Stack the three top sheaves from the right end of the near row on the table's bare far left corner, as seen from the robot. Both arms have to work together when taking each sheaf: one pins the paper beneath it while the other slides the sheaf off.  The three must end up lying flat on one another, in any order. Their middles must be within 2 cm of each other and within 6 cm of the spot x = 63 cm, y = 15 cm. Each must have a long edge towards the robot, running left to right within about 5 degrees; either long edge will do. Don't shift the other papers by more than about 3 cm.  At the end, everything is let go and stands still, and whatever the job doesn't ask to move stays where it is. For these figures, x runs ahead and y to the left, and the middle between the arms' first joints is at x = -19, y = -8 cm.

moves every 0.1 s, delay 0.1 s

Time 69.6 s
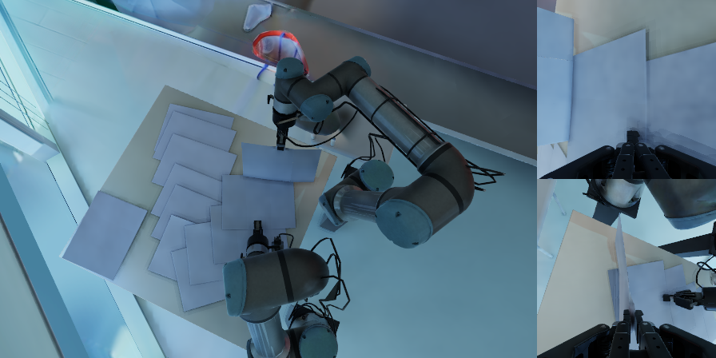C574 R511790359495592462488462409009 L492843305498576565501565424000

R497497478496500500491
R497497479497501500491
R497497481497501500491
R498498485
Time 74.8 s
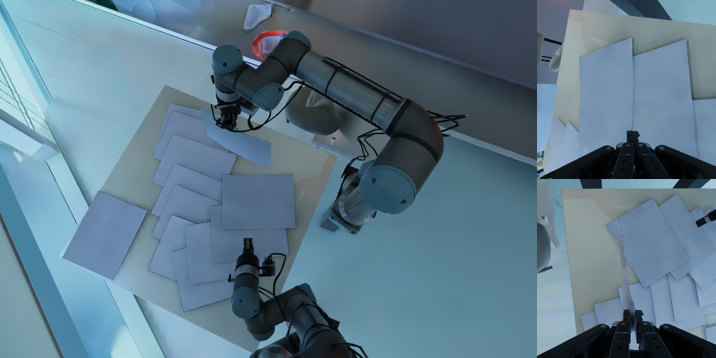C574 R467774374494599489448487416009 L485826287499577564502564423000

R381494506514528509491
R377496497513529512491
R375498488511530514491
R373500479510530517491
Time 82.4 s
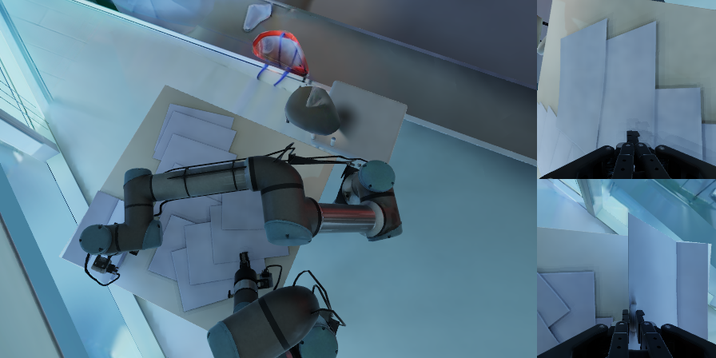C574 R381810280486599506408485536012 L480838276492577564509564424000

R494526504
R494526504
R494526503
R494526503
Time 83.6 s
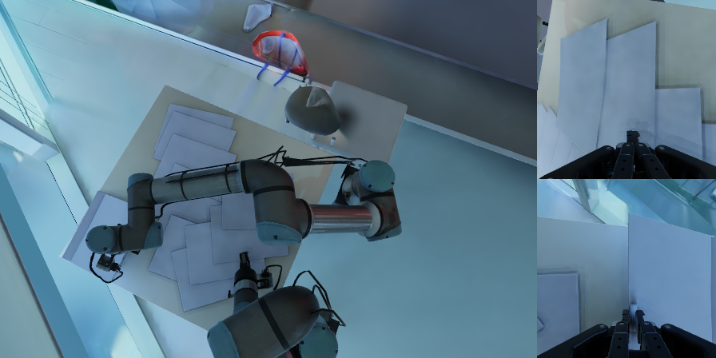C574 R376828282485599506408484536011 L480838276492577564509564424000

R495520504
R495518503500500500492
R496516503500500500492
R496514503500500500492
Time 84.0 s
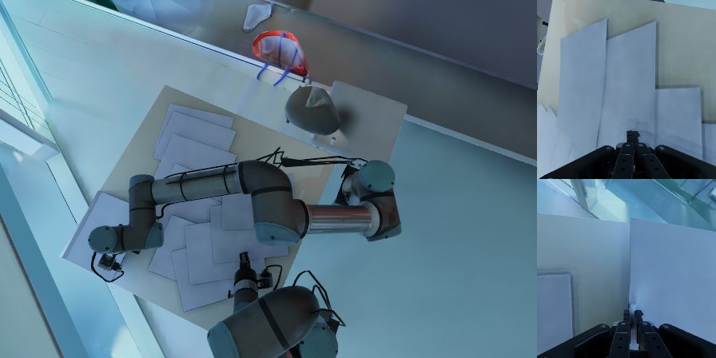C574 R375832283485599506408484537009 L480838276492577564509564424000

R496512503
R497511503
R497510502
R497509502
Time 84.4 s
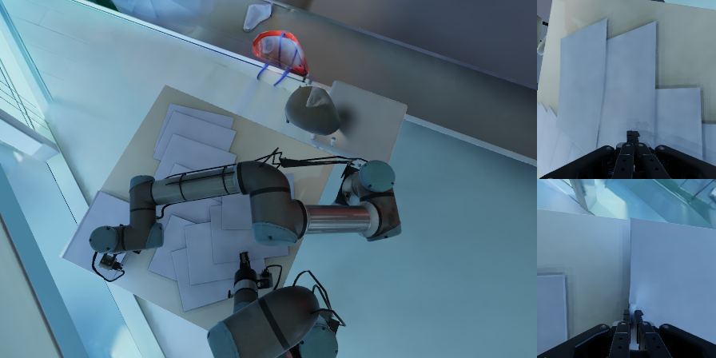C574 R374835283485599506408484537009 L480838276492577564509564424000

R497508502
R497508502
R497507502500500501492
R498507502
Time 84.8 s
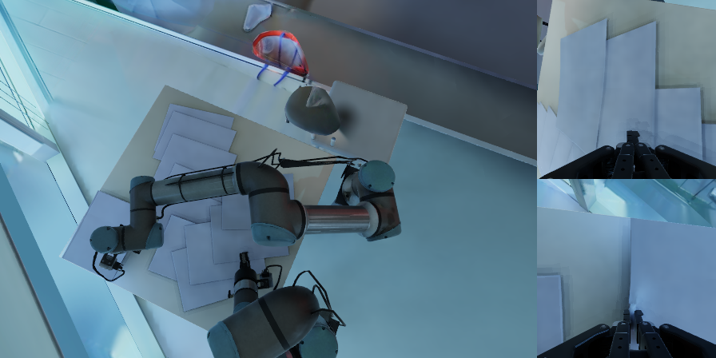C574 R373837283485599506408484537009 L480838276492577564509564424000

R498506502
R499507502
R499506502
R499506502
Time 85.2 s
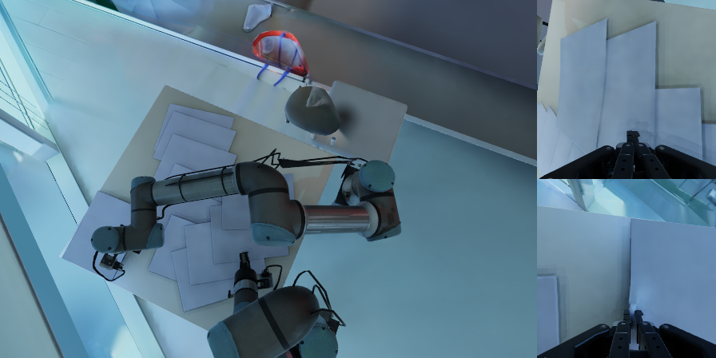C574 R373838283484599506408483536009 L480838276492577564509564424000

R500505502
R499505502
R499504502
R499505502
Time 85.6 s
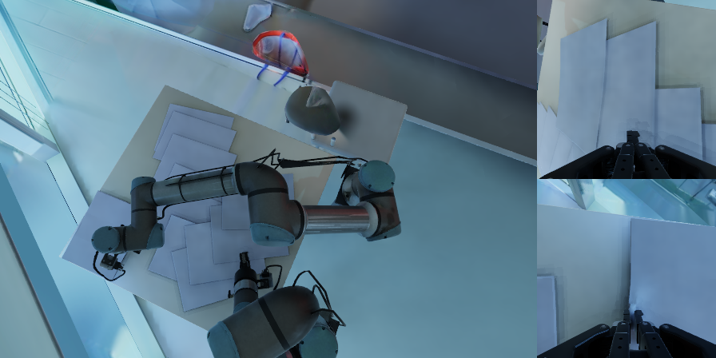C574 R373839283484599506408483536009 L480838276492577564509564424000

R499504502
R499504502
R499504502
R499504502
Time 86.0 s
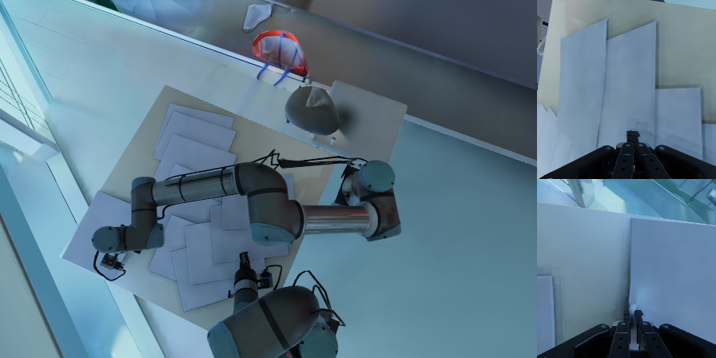C574 R372840284484599506408483536009 L480838276492577564509564424000

R499503502
R499502501
hold
hold
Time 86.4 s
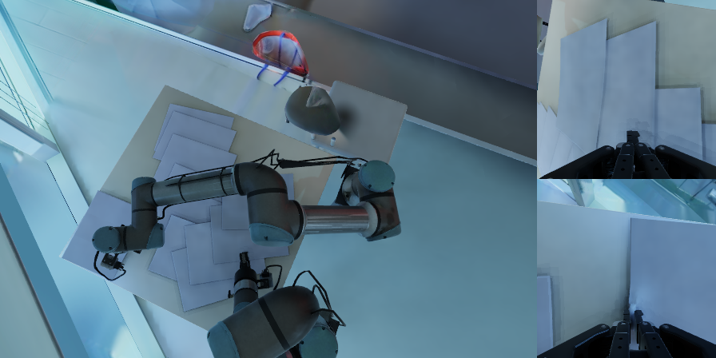C574 R372841284484599506408483536009 L480838276492577564509564424000

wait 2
R500498501501500500516
R500496501501500500516
R503484499501500500516
R505473498500500500516
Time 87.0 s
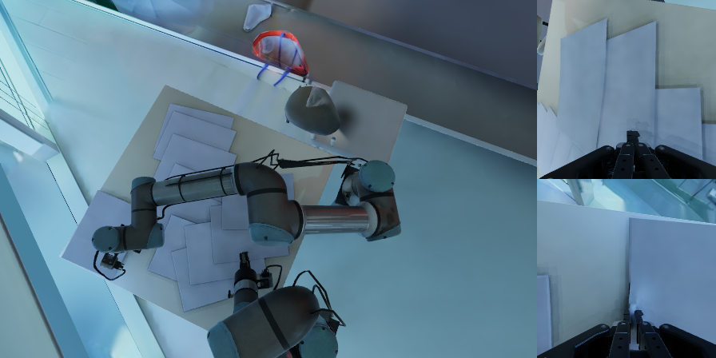C574 R372841284484599506408483537010 L480838276492577564509564424000

R507461496500500500514
R508452495
R507461495
R505471496
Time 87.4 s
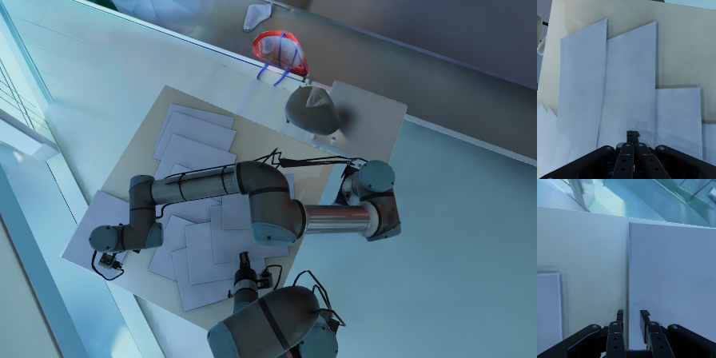C574 R373834284485599507408483537024 L480838276492577564509564424000

R503482497
R502489498
R501494498
R500497499
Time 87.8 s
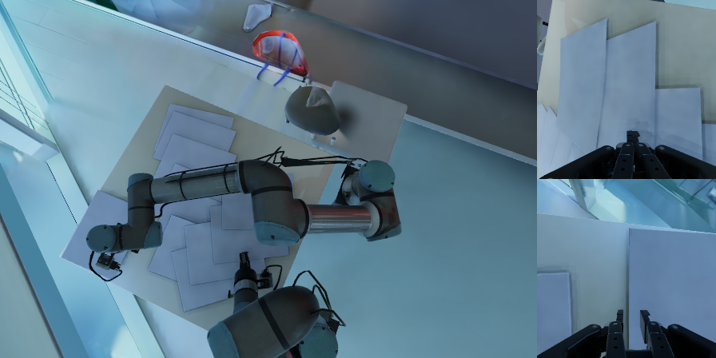C574 R374828283485599507408483537025 L480838276492577564509564424000

hold
R500503500
R500504500
R500503500
R500503500
R500503500
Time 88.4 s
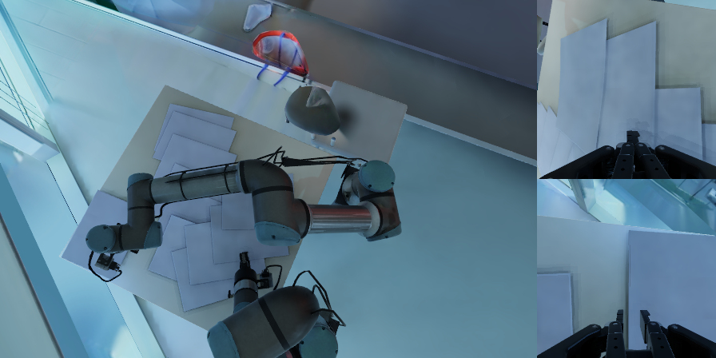C574 R374827283484599506409483536025 L480838276492577564509564424000

R500503500
R500503500
R500502500
hold
hold
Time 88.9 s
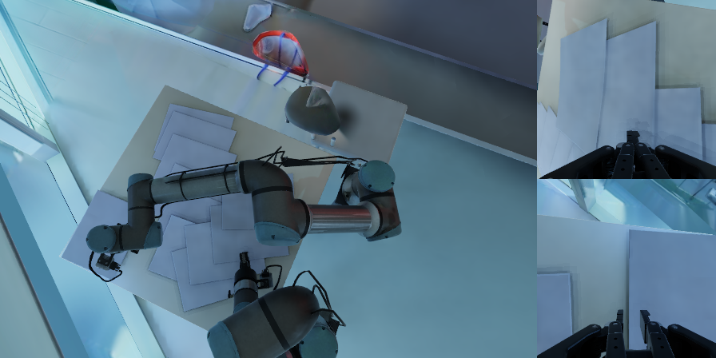C574 R374828283484599507408483536025 L480838276492577564509564424000

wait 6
R501500501
R502499504500498500500
R503499509501496500500
R506497515501493499500
R508496523502491499500
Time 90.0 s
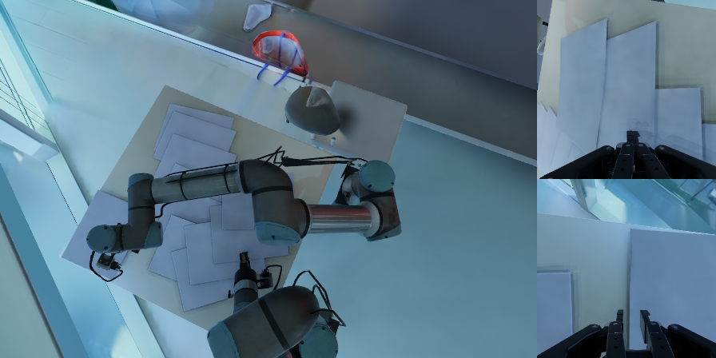C574 R375828284484599507408483535025 L480838276492577564509564424000

R511496529502488498500
R515495535502485498500
R518495541503482497500
R522494546503480497500
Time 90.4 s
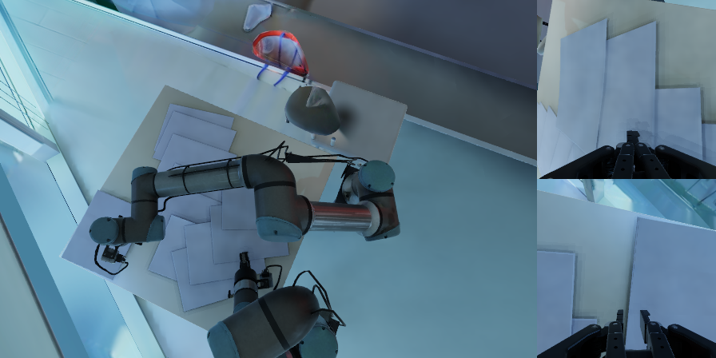C574 R377828290485599507405484526025 L480838276492577564509564424000

R527494550503478497500
R532494553503476496500
R537495556503474496500
R542495558503472495500
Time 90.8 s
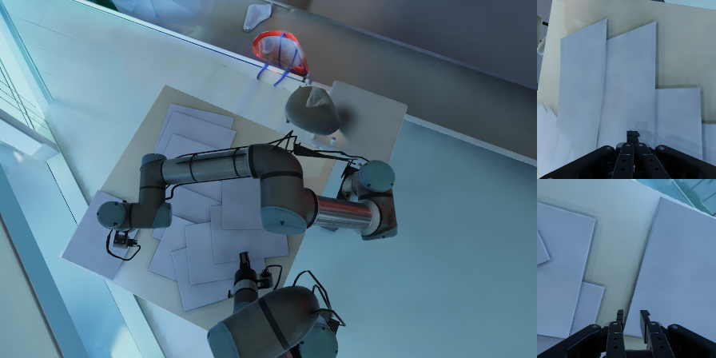C574 R384826303487599507401487506025 L480838276492577564509564424000

R546496560503470495500
R552497561503468495500
R557498561503467495500
R562499559503466495500
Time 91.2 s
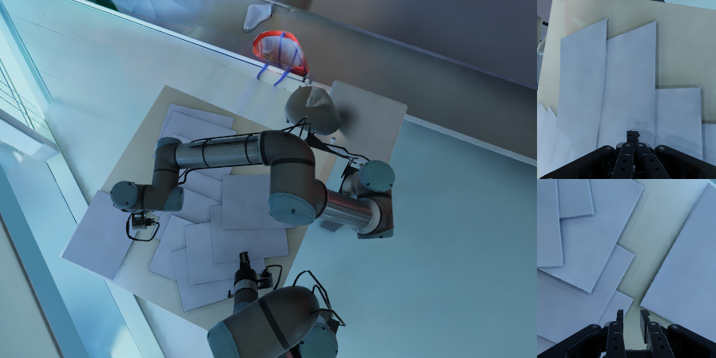C574 R394825316490599506402491484025 L480838276492577564509564424000

R566500558503466495500
R571501555502465495500
R575503552502465495500
R578504549501464495500
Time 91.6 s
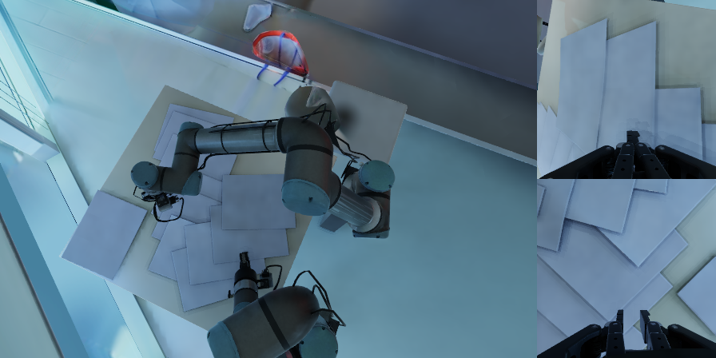C574 R411825331492600506412496453025 L480838276492577564509564424000

R581506545501464496500
R583507541501464496500
R585509537500465496500
R585510532500465496500
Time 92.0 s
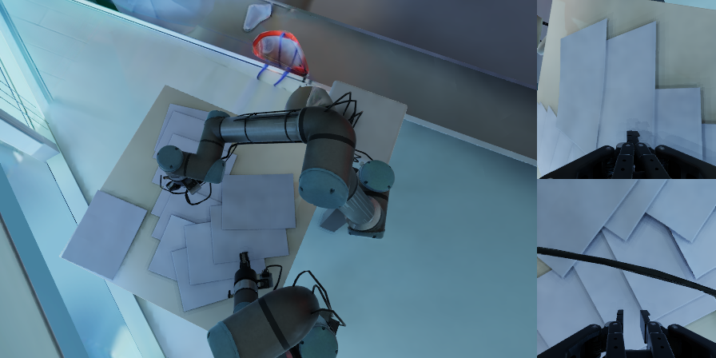C574 R428827341494600505427499432025 L480838276492577564509564424000

R585511528500466496500
R584512523500467496500
R583513518499468497500
R580514514499469497500
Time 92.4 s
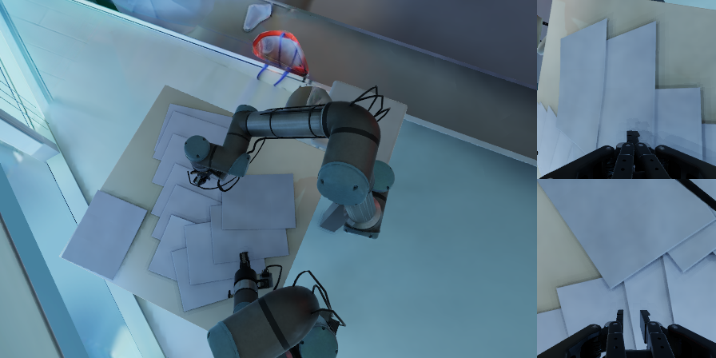C574 R450830349497600503452501412025 L480838276492577564509564424000

R577514510499470497500
R573514507499472498500
R569514505499474498500
R564514502499476498500
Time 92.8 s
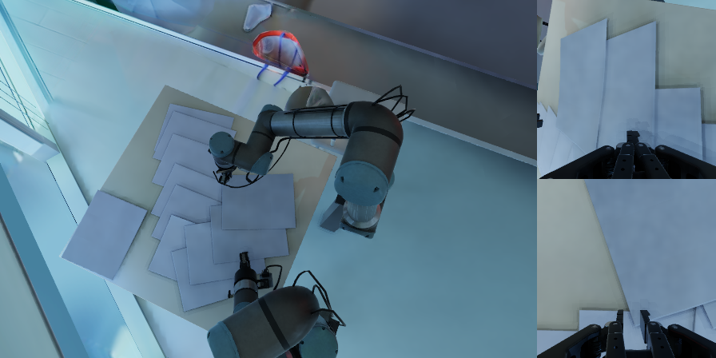C574 R466832351498600502473501404025 L480838276492577564509564424000

R558513500499478499500
R551512499499480499500
R544511498499483499500
R537509498499486499500
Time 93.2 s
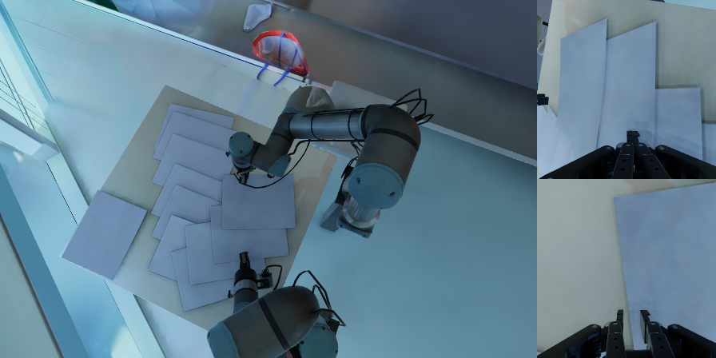C574 R482836352499600501493501400025 L480838276492577564509564424000

R529508498499489499500
R521506498499492500500
R514504499500495500500
R508502499
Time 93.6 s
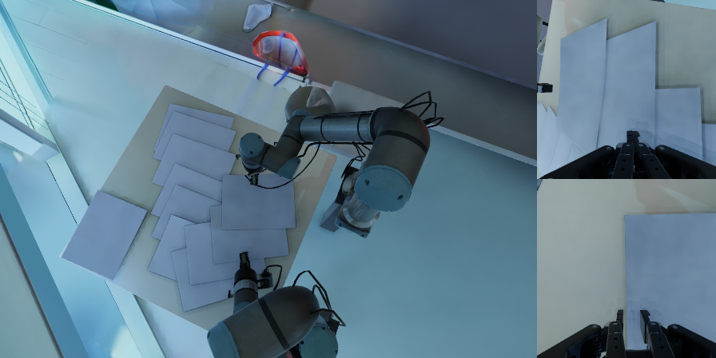C574 R488837351500600500501500400025 L480838276492577564509564424000

R504501500
R502500500
hold
hold
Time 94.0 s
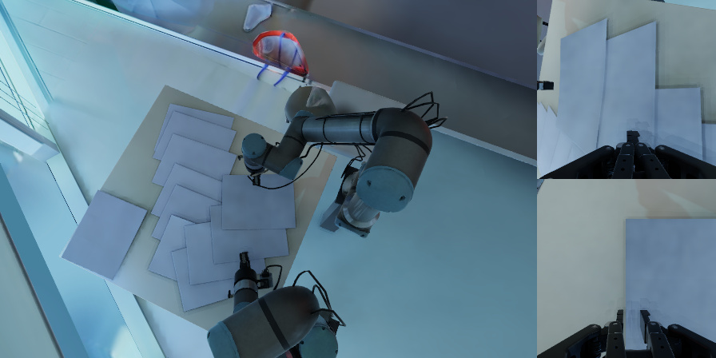C574 R489838351500600500503500400025 L480838276492577564509564424000

hold
R501502501 L500502500
R501505501 L500505500
R501506501 L500506500
R501508501 L500507500
R500508500 L500507500
R500508500 L500507500
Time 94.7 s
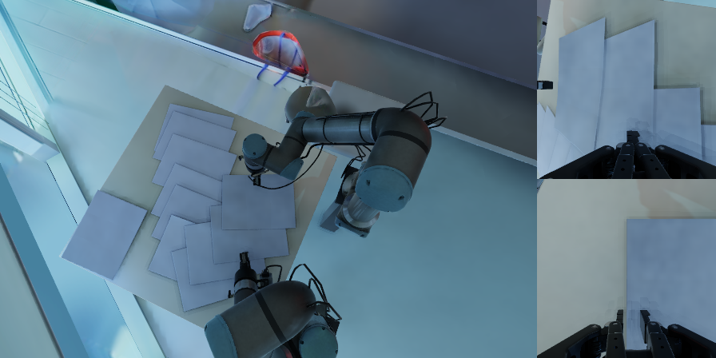C574 R490839351500600500503500400025 L480839276492577564509564424000

R500507500 L500507500
R500507500 L500506500
R500506500 L500506500
R500506500 L500505500
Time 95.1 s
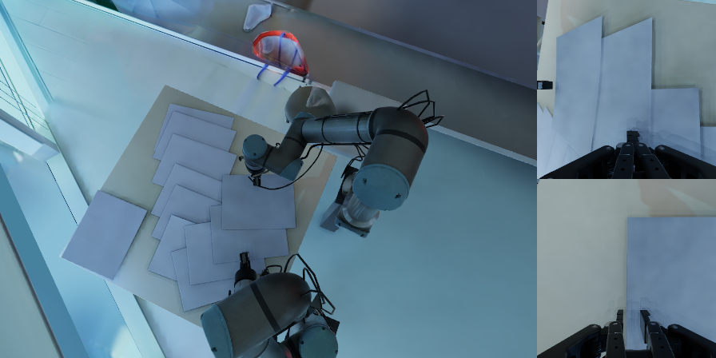C574 R490840351500600500503500400025 L480841276492577564509564424000

R501505500 L500505500
R501505500 L500504500
R501505500 L500504500
R500505500 L500504500
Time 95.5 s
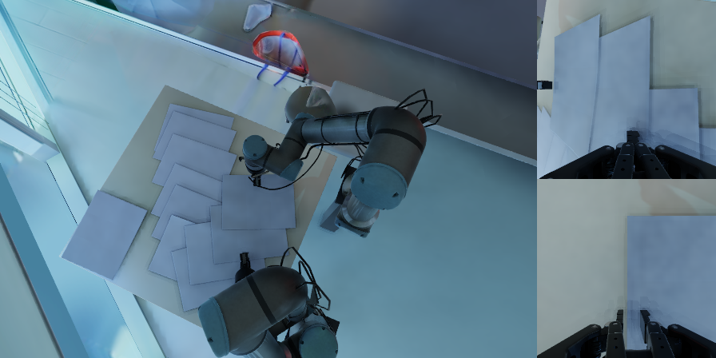C574 R490841351500600500503500400025 L480842276492577564509564424000

R500505500 L500504500
R500505500 L500504500
R500505501 L500504501
R500505501 L500504501
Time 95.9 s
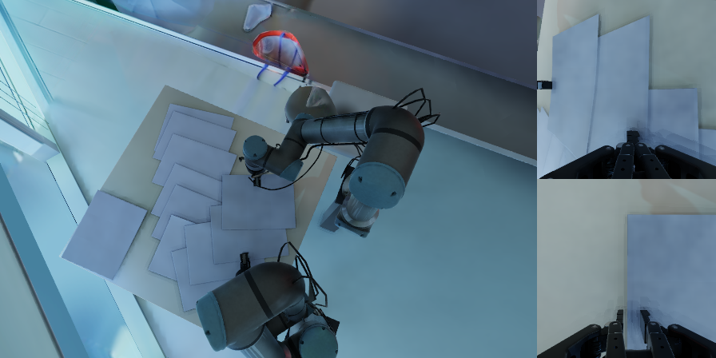C574 R490842351500600500503500400025 L480843276492577564509564424000

R500504501 L500504501
R500503500 L500503500
R501502500 L500503500
L500502500
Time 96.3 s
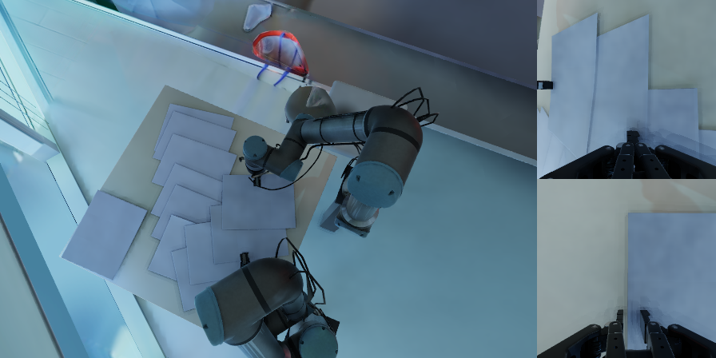C574 R490843352500600500503500400025 L480843276492576564509564424000

hold
hold
hold
hold
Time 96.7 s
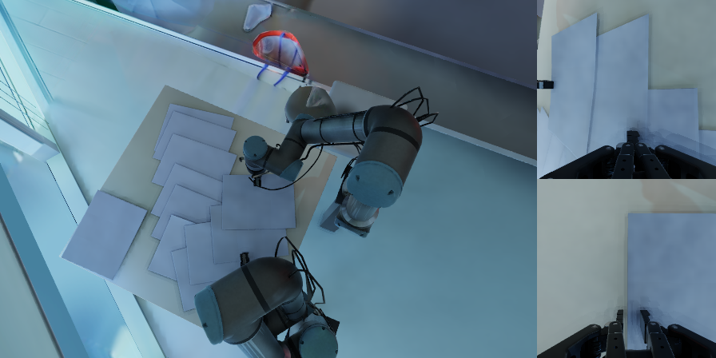C574 R490843352500600500503500400025 L480843276492576564509565424000

hold
hold
hold
hold
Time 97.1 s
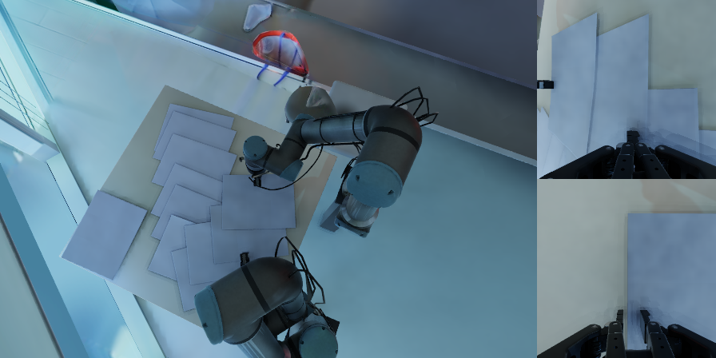C574 R490844352500600500503500400025 L480843276492576564509565424000

hold
hold
hold
R499500500500499500475
R499500500500499500475
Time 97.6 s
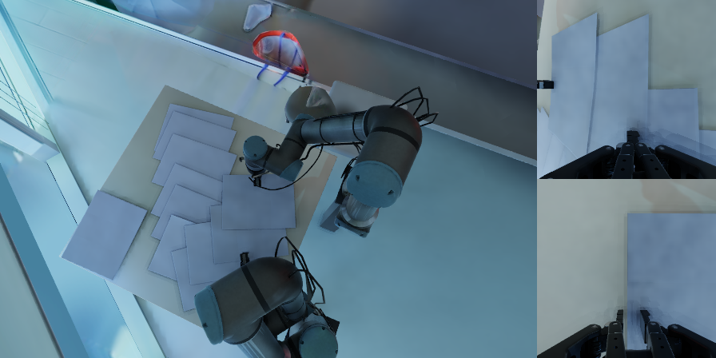C574 R490844352500600500503500400025 L480843276492576564509565424000

R499500500500499500475
hold
R499500500500500500483
R500500500500500500491
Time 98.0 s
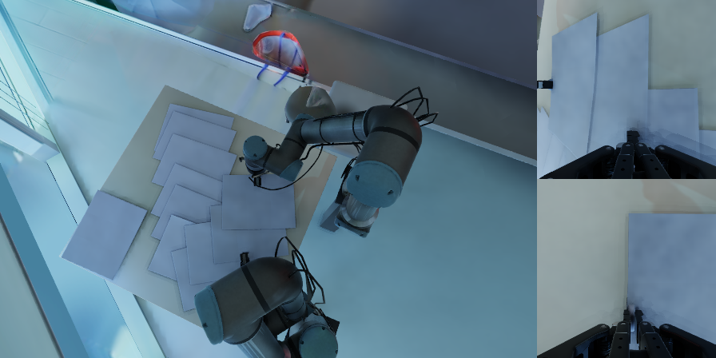C574 R490844352500600500504500400009 L480843276492576564509565424000

R500500500500500500491
R500500500500500500491
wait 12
R503499505500501500491
R506499510
R509498515500503500491
R512498518500503500491
R513498520500504500491
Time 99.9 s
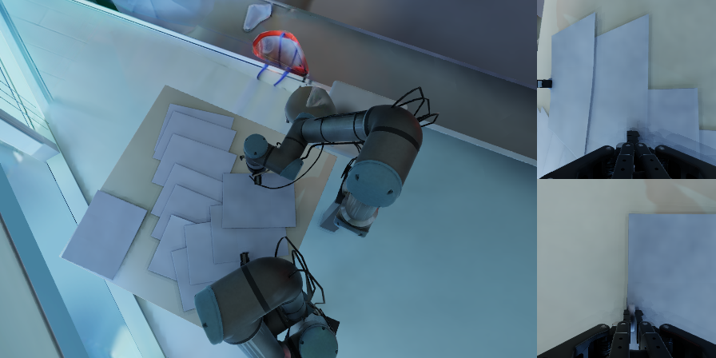C574 R491843353500600500503500400009 L480843276492576564509565424000

R513497521500504500491
R513497521500503500491
R513497521500503500491
R513498521500504500491
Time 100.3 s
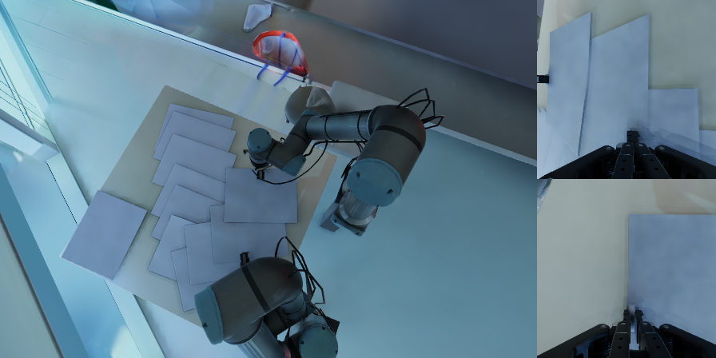C574 R494843358500600500500500400009 L480843276492576564509565424000

R513498521500504500491
R514498521500505500491
R514498521500505500491
R514499521500505500491
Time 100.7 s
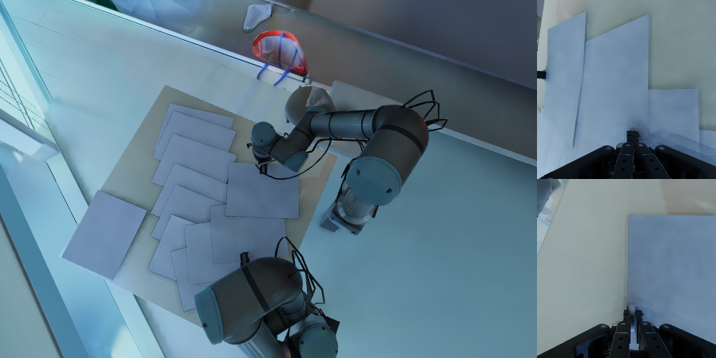C574 R497842363500600500497500400009 L480843276492576564509565424000

R514499522500505500491
R513499522500505500491
R513499521500505500491
R514479522497505500491
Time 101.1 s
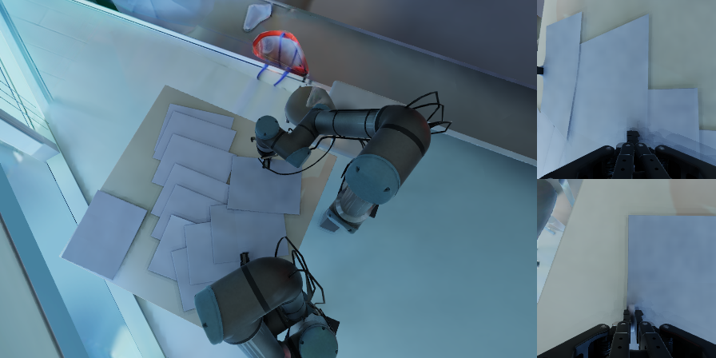C574 R500842369500600500493500400009 L480843276492576564509565424000

R515460522493506501491
R511438510490505501491
R506422499488504502491
R502415482487502502491
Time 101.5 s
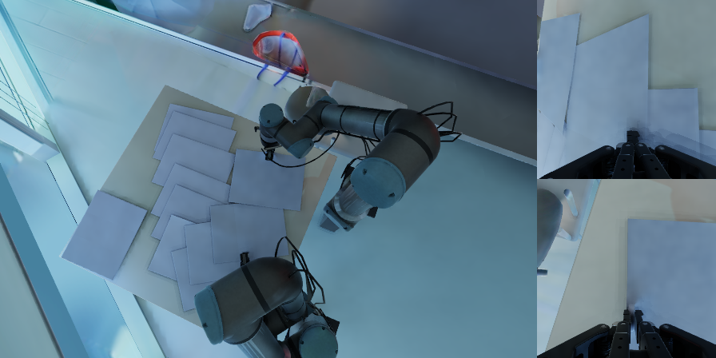C574 R503834373500600495488495401009 L480843276492576564509565424000

R500432481489501502491
R498432471489500502491
R496434461489500502491
R494431450487500502491
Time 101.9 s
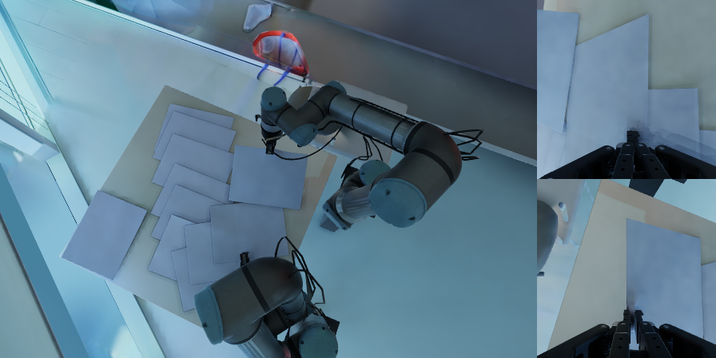C574 R503817369498599485487485402009 L480843276492576564509565424000

R491433438486500502491
R493449449489500502491
R492453443489500502491
R494465452492500501491
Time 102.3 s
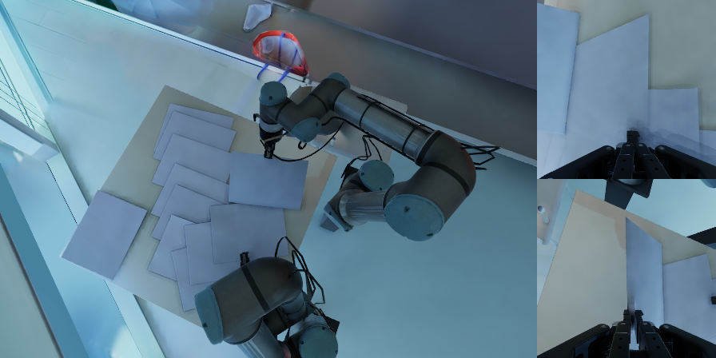C574 R501802356497597475487475404009 L480843276492576564509565424000

R495474459493500501491
R496481466494500501491
R496486471495500501491
R496488474496500501491
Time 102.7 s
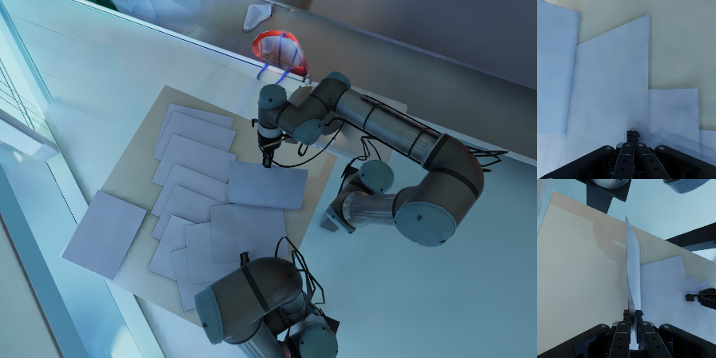C574 R500795346496595469488469406009 L480843276492576564509565424000

R496489475496500501491
R496490476496500501491
R497490476496500500491
R497492476497500500491
